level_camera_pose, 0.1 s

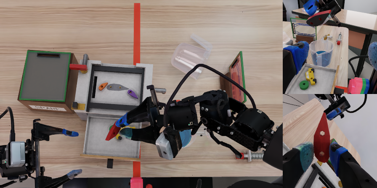R -44 659 127, -97 18 -16, -24 -75 62, 18. L -131 665 79, 99 -10 14, 13 -4 -99, 70. Camera 896, 0 96 29, 100 0 0
R489665282403518484476425562018 L467666270599490514513496401070

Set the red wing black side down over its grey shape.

R488665280404514476476417550006 L469666267598489514513493401071
